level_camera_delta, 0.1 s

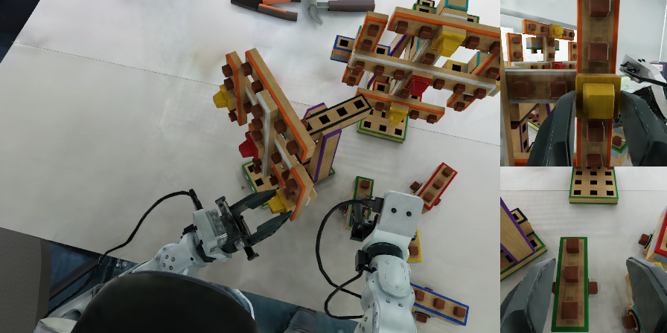R 212 581 174, 21 50 84, 97 0 -24, 55. L 41 498 147, 85 -35 40, 43 0 -90, 30. Camera 687, 0 92 38, 100 0 0

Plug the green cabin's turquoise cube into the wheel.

R491510503497499502501 L500500500500500500470
